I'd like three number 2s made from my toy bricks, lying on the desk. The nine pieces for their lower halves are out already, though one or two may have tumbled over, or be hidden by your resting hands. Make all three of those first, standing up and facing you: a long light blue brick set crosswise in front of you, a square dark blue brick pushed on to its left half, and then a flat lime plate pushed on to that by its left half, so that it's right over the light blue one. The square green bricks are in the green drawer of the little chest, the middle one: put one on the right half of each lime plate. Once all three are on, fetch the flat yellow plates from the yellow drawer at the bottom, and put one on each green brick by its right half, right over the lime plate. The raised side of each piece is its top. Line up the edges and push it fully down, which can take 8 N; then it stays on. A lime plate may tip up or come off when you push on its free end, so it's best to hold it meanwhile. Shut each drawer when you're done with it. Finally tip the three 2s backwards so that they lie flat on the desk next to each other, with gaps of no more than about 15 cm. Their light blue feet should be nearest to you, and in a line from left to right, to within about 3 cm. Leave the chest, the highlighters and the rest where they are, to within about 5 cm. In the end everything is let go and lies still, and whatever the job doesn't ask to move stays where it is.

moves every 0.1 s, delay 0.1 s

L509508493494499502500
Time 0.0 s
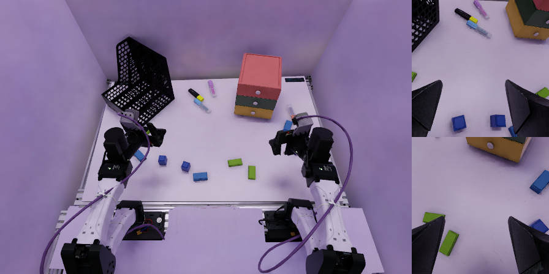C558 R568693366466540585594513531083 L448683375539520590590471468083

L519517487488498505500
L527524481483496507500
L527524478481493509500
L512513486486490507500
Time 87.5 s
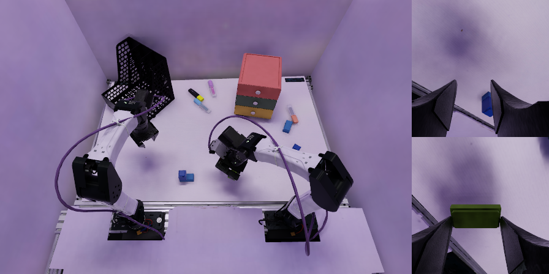C558 R523722344472595511550504587062 L435704370478595523574501567043

R465485508505528502490
R465485507504530502490
R471487508504526502490
R467486508504528502490
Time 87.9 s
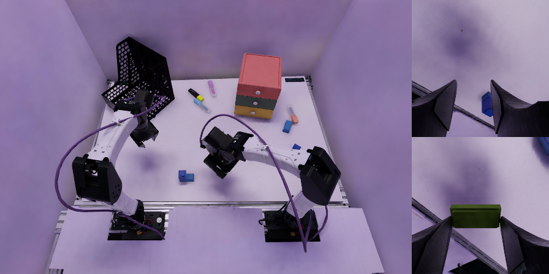C558 R512720344475595517566504575062 L435704370478595523574501567043

R467486506504530501490
R472486507504526501490
R468485506505527502490
R470485505504529501490
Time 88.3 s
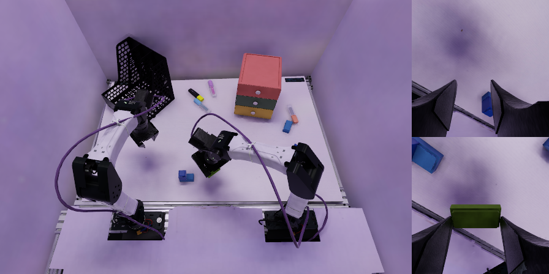C558 R501718343479595522579504561062 L435704370478595523574501567043

R474485507505526501490
R470486508505528501490
R471486505504529500490
R476487506505525500490
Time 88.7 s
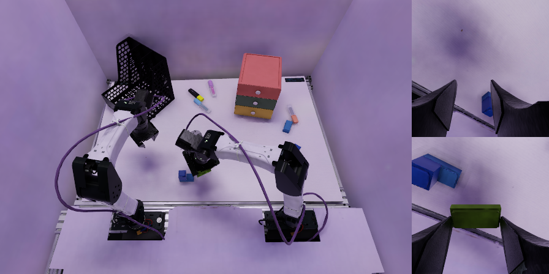C558 R491715343484595525590504544062 L435704370478595523574501567043

R475488506505525501490
R481489504505525500490
R478487506505525500490
R484489507505520500490
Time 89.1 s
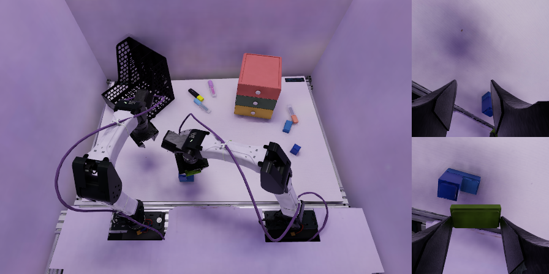C558 R480713343488595528596504526062 L435704370478595523574501567043

R492496506505518499490
R497500506505517498490
R495501507505516499490
R493501508506515500490
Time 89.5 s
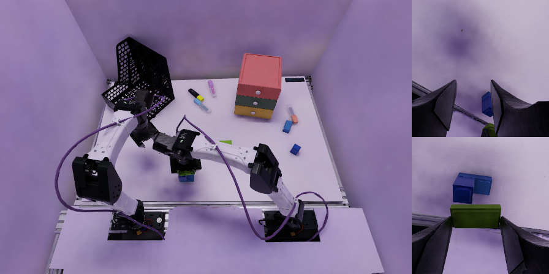C558 R476713342493596529599503513062 L435704370478595523574501567043

R496498507506511500490
R498498508506509501490
R500498509506507501490
R500500510507506501490
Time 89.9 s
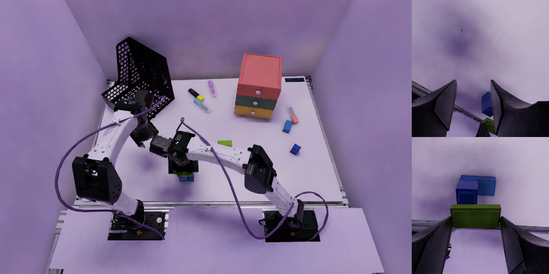C558 R474716342496596528600502506062 L435704370478595523574501567043

R501503510507505501490
R501503510506504501490
R501503509506504501490
R500498509506504501490
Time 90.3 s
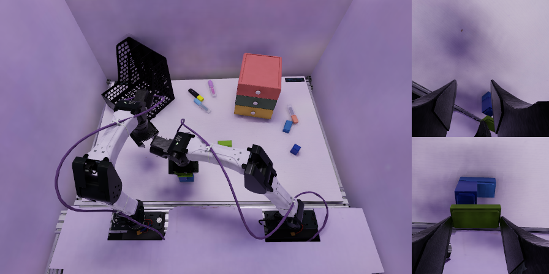C558 R474717342497596529600502505062 L435704370478595523574501567043

R500497509506504501490
R501497509506504501490
R501497509506504501490
R501497508506503501490
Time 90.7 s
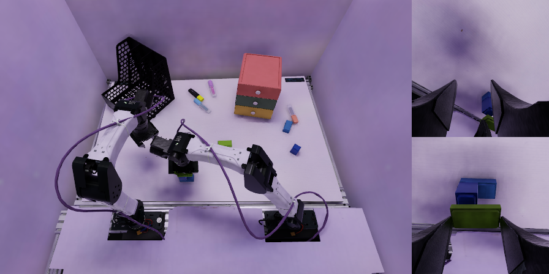C558 R474717342497595530600502504062 L435704370478595523574501567043

R501496506504502501490
R500495504503501501490
R500493502
R500494500
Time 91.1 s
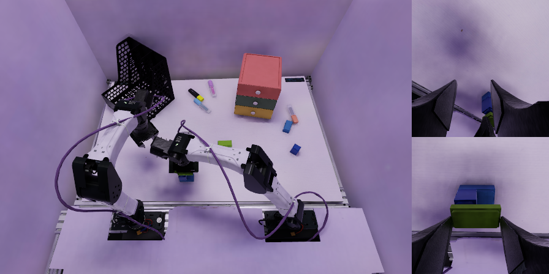C558 R474718344498594533600501502062 L435704370478595523574501567043

R500494499
R500494499
R500494499
R500495499
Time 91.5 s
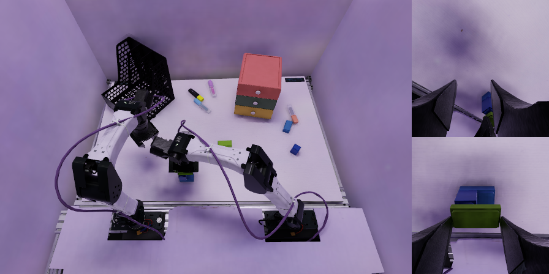C558 R474718344498594534600502502062 L435704370478595523574501567043

R500496498
R500498499
R500500499
hold
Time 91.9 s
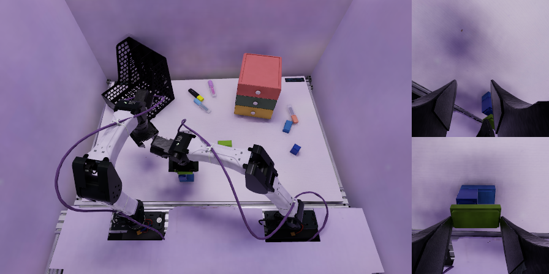C558 R474717344497594535600503502062 L435704370478595523574501567043

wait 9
R499503499
R498506499
R498508499499500499490
R498510499
R498512499
R498515499
R498515499
R499515499
R500515498
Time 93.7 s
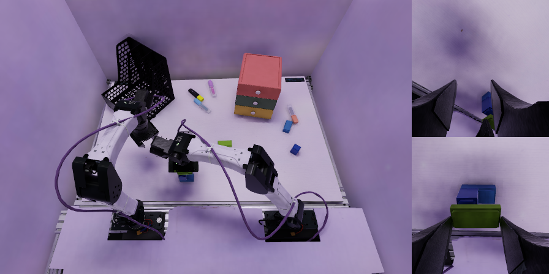C558 R474717344496594535600503502062 L435704370478595523574501567043

R501515498498500497490
R501514498499500497490
R501514498499501497490
R501514499
R502513499
R502511500
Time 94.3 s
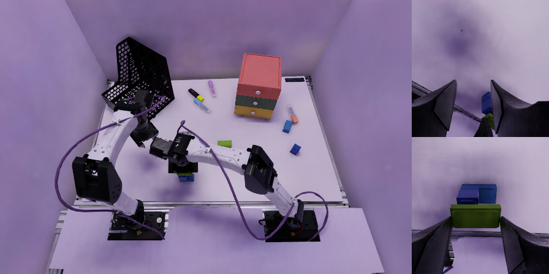C558 R474718344497594534600502502062 L435704370478595523574501567043

R501505501
hold
R499498501
R499498501
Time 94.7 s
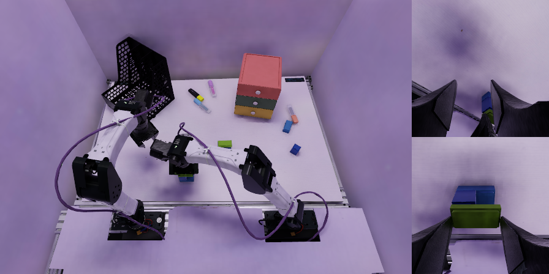C558 R474721343499594533600500502062 L435704370478595523574501567043

R499498501
R500498501
R500498501
R500498501
R500498501
R500498501
R500498501
R500498501
R500498501
R499498500
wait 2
R500498501
R500498501
R500500501
R500501500
R500502500500499500490
R500503500499499499490
R500504500
R500503500
R500503499
R500503499
R506511497498499496490
R512518495496499492490
R523527492494499486490
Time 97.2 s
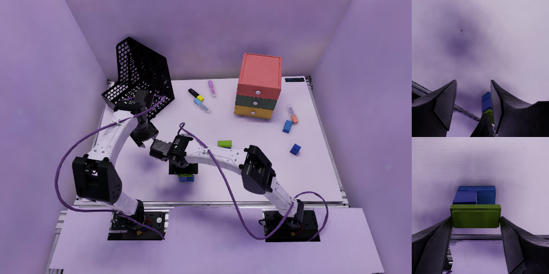C558 R474721343500594533600500501062 L435704370478595523574501567043

R533534489492498480490
R532534488492498481490
R529533488493498482490
R527533488493498484490
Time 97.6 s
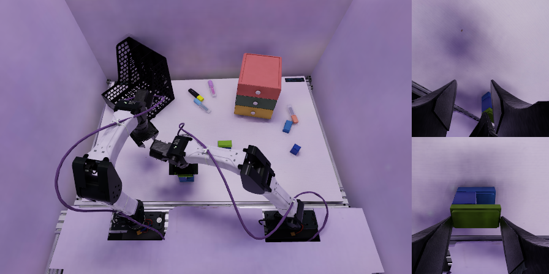C558 R474722343500594533600499502062 L435704370478595523574501567043

R521531489493499487490
R516530490494499489490
R506513495497499496490
R497495499500500502490
R497496500
R499497499
R500497499
hold
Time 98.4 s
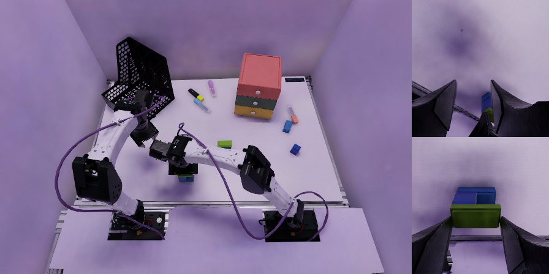C558 R474722343500594533600499502062 L435704370478595523574501567043

hold
R501499499
hold
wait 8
R500499500501499501514
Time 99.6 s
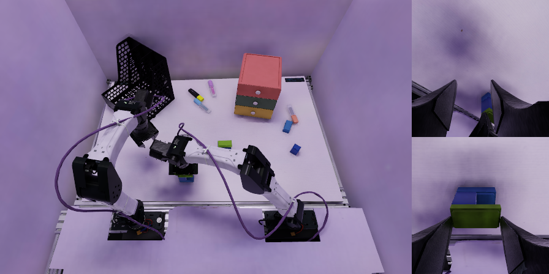C558 R474722343500595533600499502062 L435704370478595523574501567043

R500499500501500501514
R500499500501500501512
hold
hold
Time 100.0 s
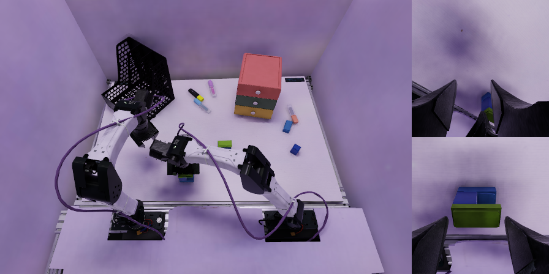C558 R474722343500595533600499502074 L435704370478595523574501567043

hold
hold
R501492500
R500486501
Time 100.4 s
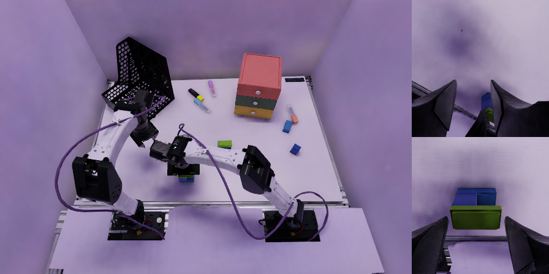C558 R474723343500595532600499502074 L435704370478595523574501567043

R500481501
R500476501
R505468503
R511463504500502500500
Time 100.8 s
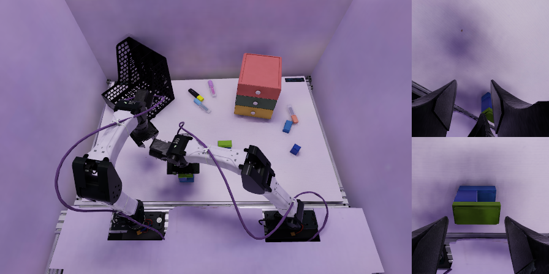C558 R474719343499594533600500502074 L435704370478595523574501567043

R528472504500503498500
R540479504500504499500
R551488505500505499500
R552495508500505499500
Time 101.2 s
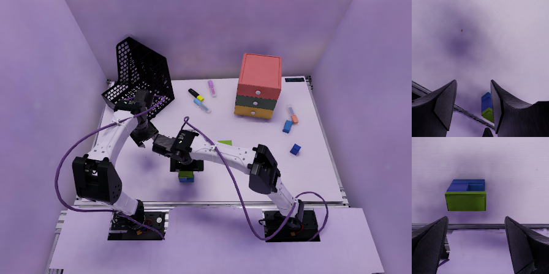C558 R481712343501595533600500500074 L435704370478595523574501567043

R544499510501505501500
R541504510501504501500
R527506508
R527505511501502500485
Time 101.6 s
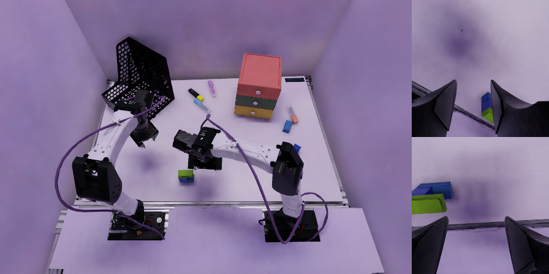C558 R497711344503595532600499493074 L435704370478595523574501567043

R529504514501502501485
R539507516500503500489
R531504513
R528502516500502501500
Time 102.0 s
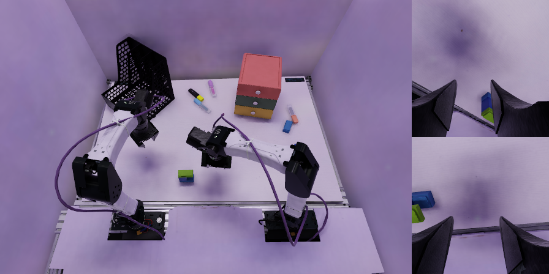C558 R508712347504594533599499489060 L435704370478595523574501567043

R527504517
R536509520499501499500
R528506517
R526505518499501500500
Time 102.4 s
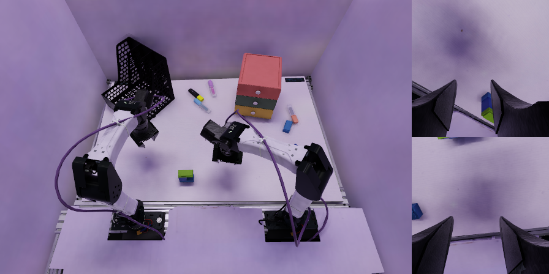C558 R518712352505594533599500485060 L435704370478595523574501567043

R527505518499500500500
R535508520498501500500
R529506517
R527505517499500500500
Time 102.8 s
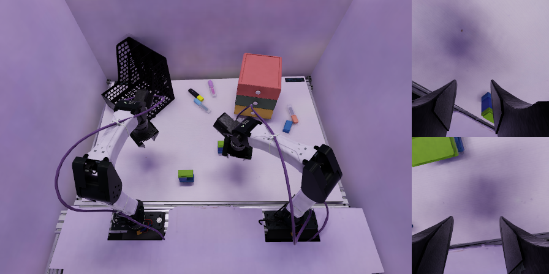C558 R528713357507594533598500481060 L435704370478595523574501567043

R527506517499499500500
R535508520498500500500
R528507517
R527506517499500500500
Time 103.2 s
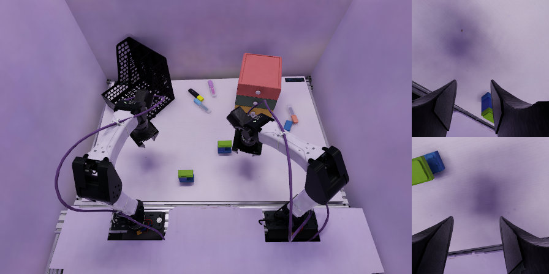C558 R538714362508594533597500477060 L435704370478595523574501567043

R527506518
R534507521499500500500
R528506518
R527506518499500500500
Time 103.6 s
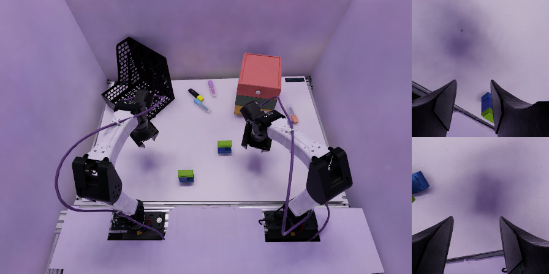C558 R548714368509594533596499474060 L435704370478595523574501567043

R527507518
R535508521499500501500
R529508518
R527509518498499501500
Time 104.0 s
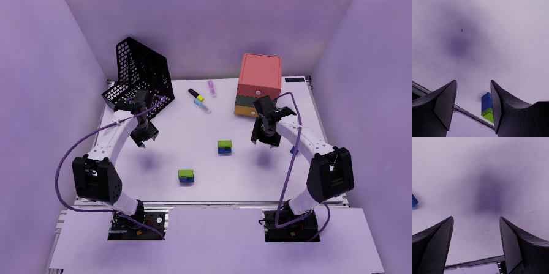C558 R559714373510594533595500470060 L435704370478595523574501567043

R526510519498499501500
R534512523497500501500
R528512521
R525510526498499501500
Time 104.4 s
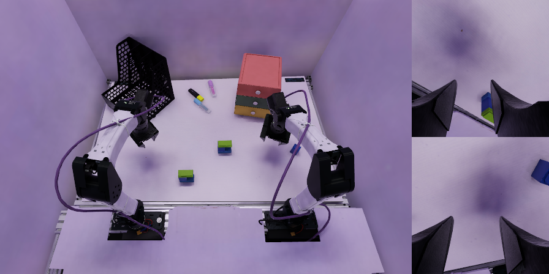C558 R569716376512594532594500467060 L435704370478595523574501567043

R523506532500499501500
R530504539
R525505533
R523506534500500501500
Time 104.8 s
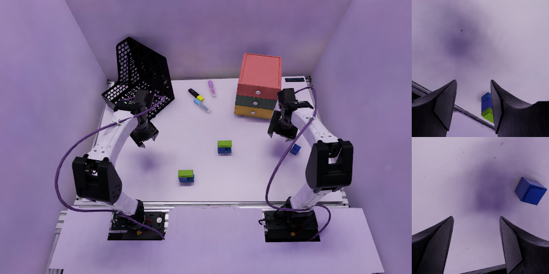C558 R577717382513594531594499465060 L435704370478595523574501567043

R521506537500500501500
R524506543500501502500
R530509542499502502500
R527510538499502502500
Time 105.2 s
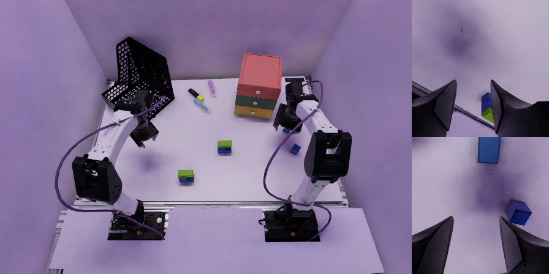C558 R585718392514594531593499462060 L435704370478595523574501567043

R521509534
R512508522
R510508518498499501500
R510509515497500501500
